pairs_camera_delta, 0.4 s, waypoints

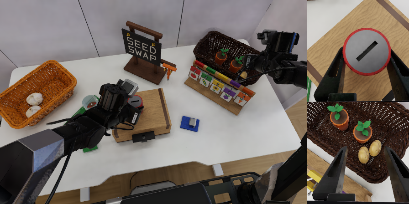R 371 -161 725, 6 -35 94, 100 6 -4, 53. L -65 9 674, 39 -24 89, 85 47 -24, 52. Camera 757, 0 -46 -89

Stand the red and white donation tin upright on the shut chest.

R: position x=+0 y=+0 z=+0 rotation rx=+0.5 ry=+0.3 rz=+0.6 grip=-1 | L: position x=+9 y=+8 z=+5 rotation rx=+0.1 ry=+0.3 rz=+0.2 grip=-41
